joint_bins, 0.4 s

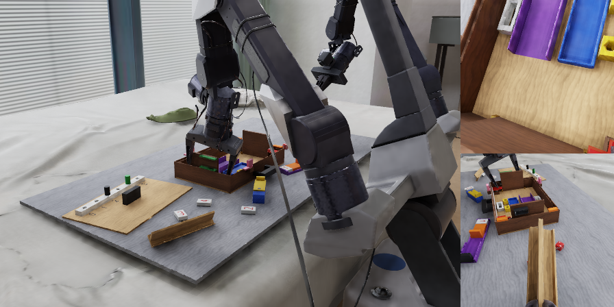R joints -29 100 -56 35 59 -106, 302 -338 169, 24 70 -67, 94 -33 0, 3. L joints -30 110 -52 -10 12 52, 342 152 71, 29 -14 -95, -93 -29 -24, 94. Camera -256 941 436, 54 -78 -32, -82 -57 0

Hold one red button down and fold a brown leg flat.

128 128 128 128 128 128 0 130 129 123 132 118 160 255
